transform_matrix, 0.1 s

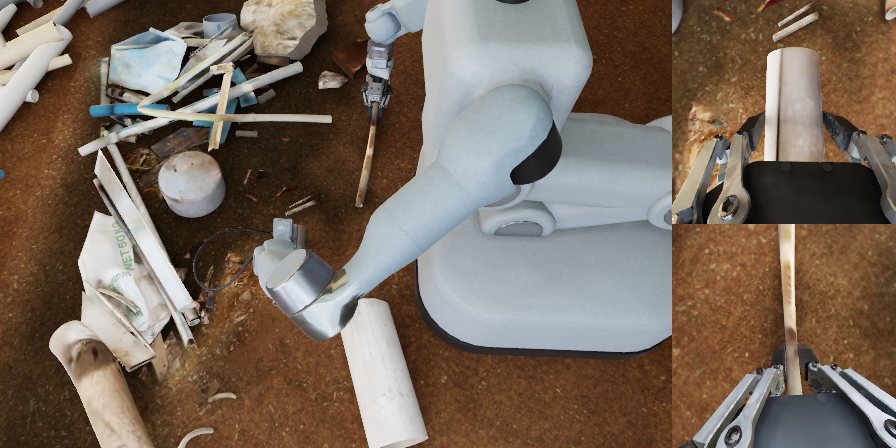R 134 -435 23, 3 34 -94, 99 -11 0, 18. L 352 35 39, -1 -50 -87, -100 1 0, 73. Camera 226 683 1304, 1 -51 -86, -100 -2 0
right matrix: 0.102 0.994 0.033 0.134 0.936 -0.107 0.335 -0.435 0.337 -0.003 -0.941 0.023; gripper: 0.018
left matrix: -0.011 -1.000 -0.009 0.352 -0.869 0.015 -0.495 0.035 0.495 0.003 -0.869 0.039; gripper: 0.073

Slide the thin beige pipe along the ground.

right matrix: 0.143 0.988 0.054 0.129 0.931 -0.153 0.331 -0.448 0.335 0.003 -0.942 0.023; gripper: 0.000
left matrix: -0.054 -0.998 -0.036 0.333 -0.862 0.065 -0.503 0.014 0.505 0.004 -0.863 0.041; gripper: 0.032
